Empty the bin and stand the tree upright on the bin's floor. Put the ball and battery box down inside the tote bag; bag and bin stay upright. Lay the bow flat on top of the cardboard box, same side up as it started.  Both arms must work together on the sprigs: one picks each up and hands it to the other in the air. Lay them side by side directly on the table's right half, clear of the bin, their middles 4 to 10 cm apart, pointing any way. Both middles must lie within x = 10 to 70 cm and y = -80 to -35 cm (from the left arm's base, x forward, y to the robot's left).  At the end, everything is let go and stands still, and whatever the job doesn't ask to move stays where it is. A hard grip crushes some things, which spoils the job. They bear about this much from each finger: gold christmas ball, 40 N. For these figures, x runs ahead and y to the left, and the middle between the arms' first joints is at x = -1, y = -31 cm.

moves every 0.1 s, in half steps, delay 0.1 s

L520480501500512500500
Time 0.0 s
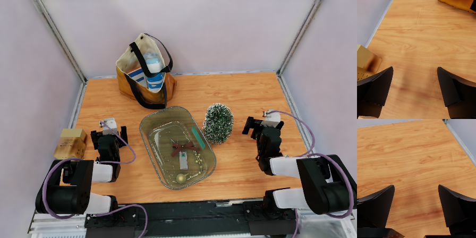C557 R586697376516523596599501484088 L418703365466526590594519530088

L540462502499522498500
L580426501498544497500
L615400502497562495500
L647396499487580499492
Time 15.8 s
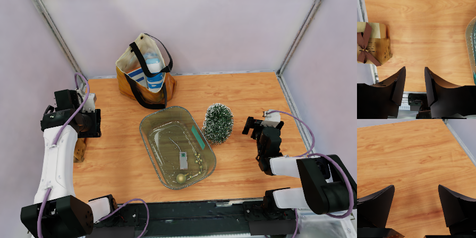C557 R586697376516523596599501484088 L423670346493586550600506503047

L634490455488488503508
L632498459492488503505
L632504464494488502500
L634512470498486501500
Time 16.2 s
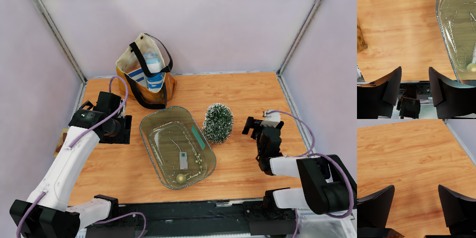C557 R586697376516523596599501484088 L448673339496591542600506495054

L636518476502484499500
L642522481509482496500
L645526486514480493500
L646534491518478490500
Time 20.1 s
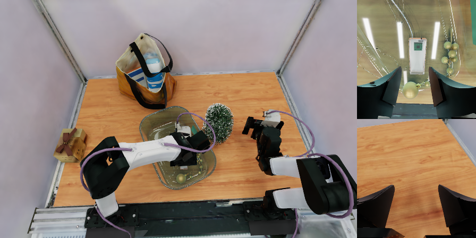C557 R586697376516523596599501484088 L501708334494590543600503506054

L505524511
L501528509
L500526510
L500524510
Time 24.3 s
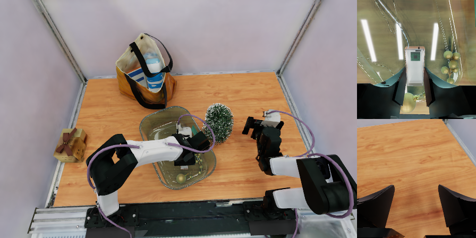C557 R586697376516523596599501484088 L502714337495590544600503506032

L492396503508498487490
L474358515514496478490
L464334546526494463490
L456332571532492454490
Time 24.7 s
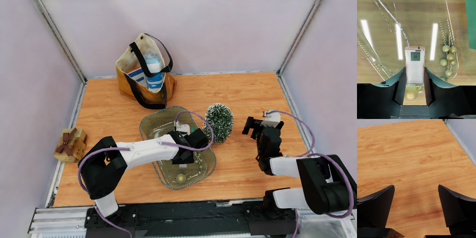C557 R586697376516523596599501484088 L499701338500588547600496507032

L450336594537492458490
L457342604540494463490
L463350610541496472490
L470342617545498474490
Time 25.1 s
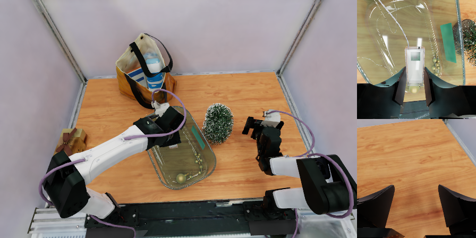C557 R586697376516523596599501484088 L488680352508580560597479514032

L473340627548498477490
L470344631546496483490
L471346636546496486490
L473352639547498490490
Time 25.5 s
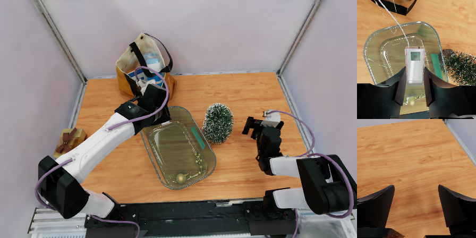C557 R586697376516523596599501484088 L481664368509569572595472515032

L474364641546498493490
L473366642544500494490
L475362645547500495490
L476358649550500495490
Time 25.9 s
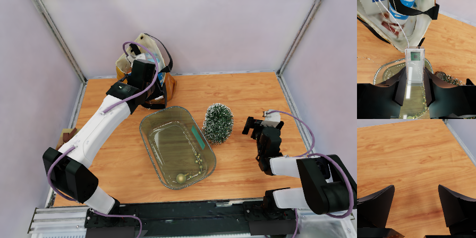C557 R586697376516523596599501484088 L474648391505556583594469515032

L480404627535500495490
L487446605520502494490
L496482573507502493490
L503496551500502490490
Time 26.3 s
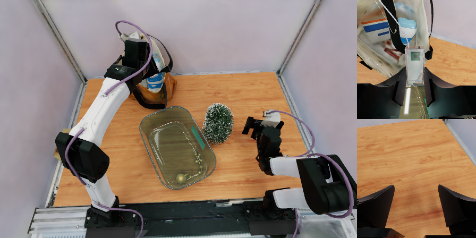C557 R586697376516523596599501484088 L469643409502549587593467516032

L507492529499504491490
L508478519502504489490
L506464513508502490490
L507456510512500489490
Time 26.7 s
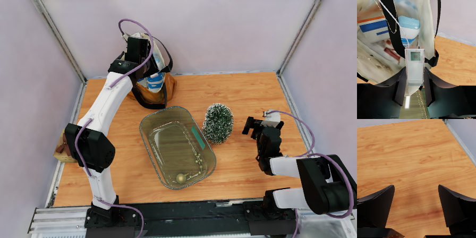C557 R586697376516523596599501484088 L469648412503554584594469517032

L508466509510500493490
L507476510509498496490
L507476510509500496490
L507474510511500495490
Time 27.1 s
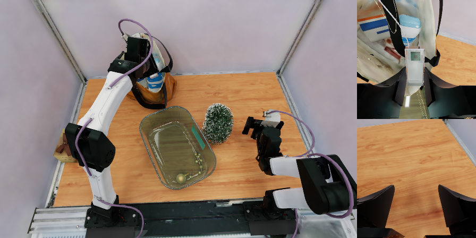C557 R586697376516523596599501484088 L469648412503555583594469517032

L505470511511498495490
L507470510511500495490
L507470510511500495490
L505470511511498495490
L505470511511498495490
L505470511511498495490
L502470511511498495490
L502468511513498494490
L502468511513498494490
L504468509513498494490
L504468509513500494490
L504468509513498494490
L504468509511498495490
L507468510513500494490
L504468509513500494490
L504468509513498494490
L506468508513500494490
L507468510511500495490
L504468509511498495490
L506468508513500494490
L504468509513498494490
L506490520501496487490
L511510527488492479490
L510546547474484469490
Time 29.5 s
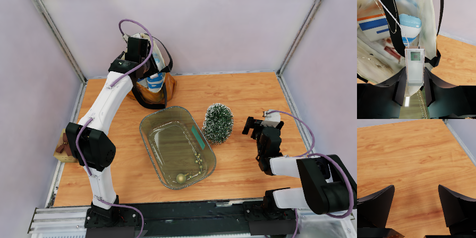C557 R586697376516523596599501484088 L469649414503556583593468519032

L508582555464478464490
L499606549461466461490
L497612538463458460490
L492614517468446464490
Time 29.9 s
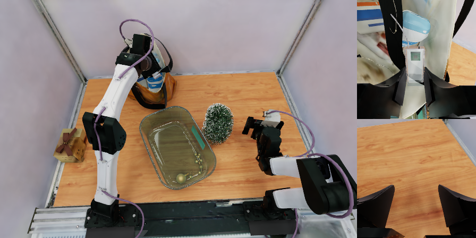C557 R586697376516523596599501484088 L469667424500571570584461539032

L491602511475438466490
L497578509482440474490
L499570513485444478490
L502576511485456488490
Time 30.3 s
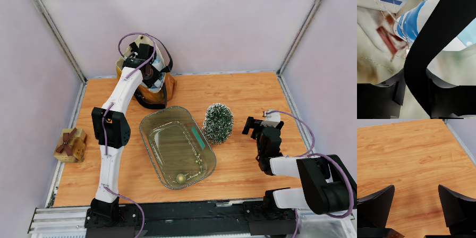C557 R586697376516523596599501484088 L468683425493581559565459564032

L504572509487466495490
L506560508492476498490
L509554506494482502490
L512546507496488501490
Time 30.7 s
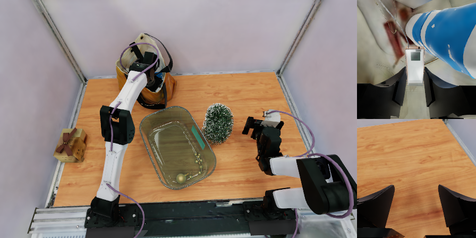C557 R586697376516523596599501484088 L467697426487586549555465576032

L512544507496492501490
L513536508496494498490
L512526507497496495490
L512514507498498494490
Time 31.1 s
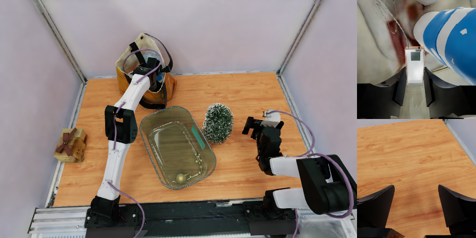C557 R586697376516523596599501484088 L468706426486588545553468579032

L509508503498500494490
L510506500498500494490
L509504499498500494490
L509502499497500495490
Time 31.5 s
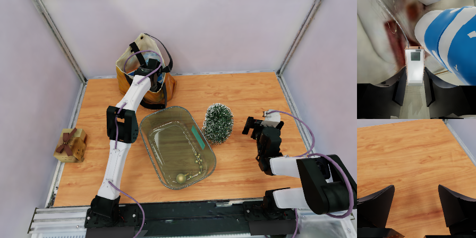C557 R586697376516523596599501484088 L468707427486588545552468579032

L509502499497500495490
L508502497498502497490
L506498494497504499490
L504496492
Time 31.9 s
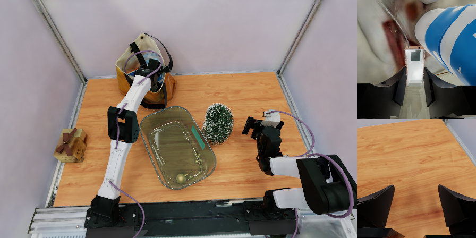C557 R586697376516523596599501484088 L468709427486589544552468579032

L504496492
L503496493
L503496493
L503496493
L504496492
L504496492
L504496492
L503496493
L503496493
L504496492
L504496492
L504496492
L503496493499502498514
L504496492499502498506
L503496493
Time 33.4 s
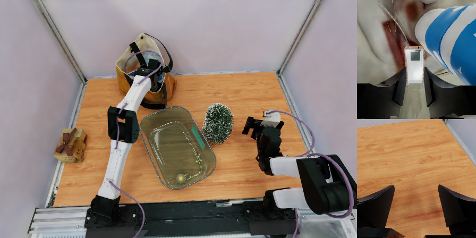C557 R586697376516523596599501484088 L468709428487589545552468579042

L503492491
L502488492
L502486492
L502486492
L502472492501502502500
L502458492504502502500
L502432489508504504500
L501408487513506505500
L500378486518510502500
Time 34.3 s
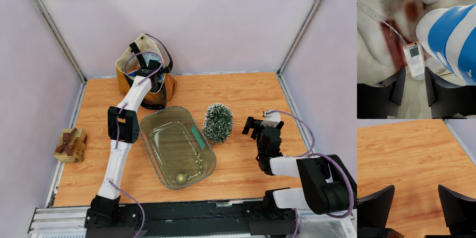C557 R586697376516523596599501484088 L468709427487589544552468579038

L498354489522512497500
L502338496528518495500
L507338500532524493500
L508340494534540501500
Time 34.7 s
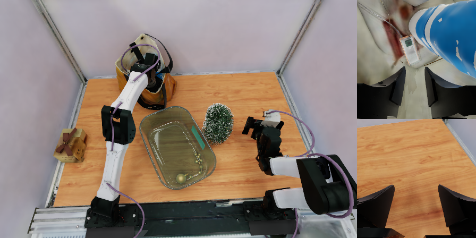C557 R586697376516523596599501484088 L468694425489586551556463574038

L510340493537552509500
L515332483540564519500
L519322475542570527500
L514322452549562537500
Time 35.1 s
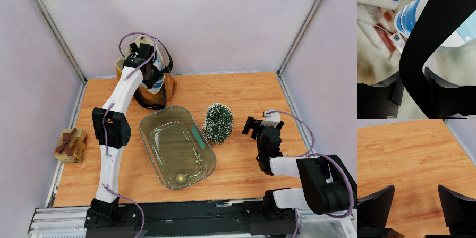C557 R586697376516523596599501484088 L470674423500577564575458550038

L506324433554554541500
L517340404554546536500
L538340395555544528500
L560388375529544514500
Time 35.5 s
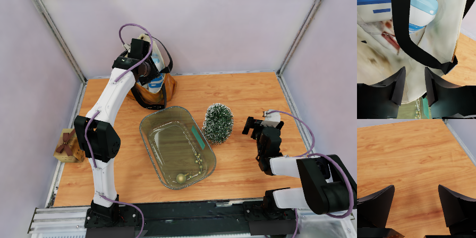C557 R586697376516523596599501484088 L470656408505566575591466523038

L574440356499546506500
L573490347477542501500
L570534332461542503500
L560556321453540503509
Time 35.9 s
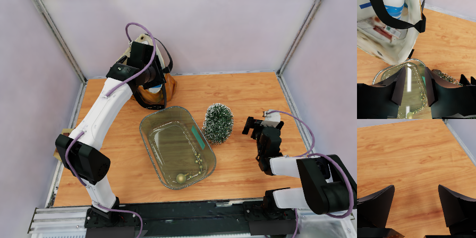C557 R586697376516523596599501484088 L481649388518568571595469505038

L555554318453538503509
L546552319458534502513
L540554321459532504507
L533562328462530504500
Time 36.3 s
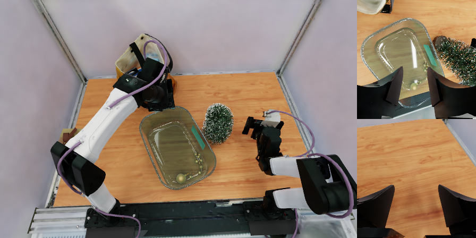C557 R586697376516523596599501484088 L488660363526583549596474494052

L527566337463526503500
L525572345466524504500
L524572351469522504500
L527572358472522502500
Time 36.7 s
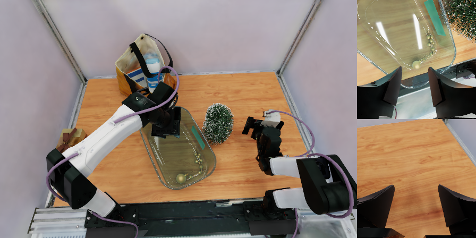C557 R586697376516523596599501484088 L492672339526592529596478485052

L528574363476522500500
L525570384479518497500
L526564403482514495500
L526552442490508492500
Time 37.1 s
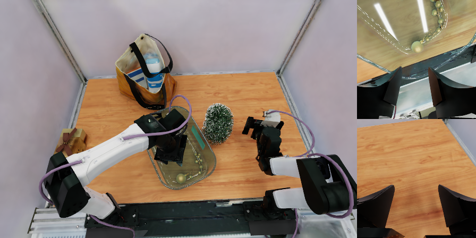C557 R586697376516523596599501484088 L493684322523596515595481476052

L525546466494502492500
L524530489500500490500
L522520497502498492500
L518510498502498492500
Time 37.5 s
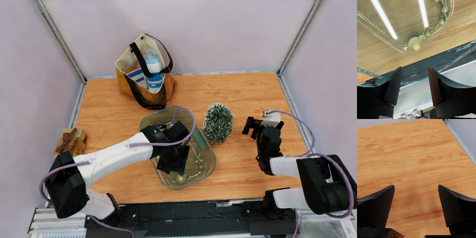C557 R586697376516523596599501484088 L495692317524596512595480475052

L514506495
L509506492
L508504490
L505506489
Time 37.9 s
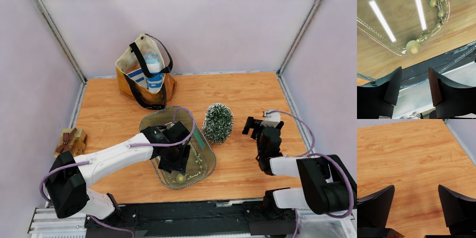C557 R586697376516523596599501484088 L496692318526596513594478475052

L505506489
L504506488
L504506488
L504506488
L504506488
L504504488
L504504488
L504504488
L504506488
L504506488
L503504491
L504502492
L504502492
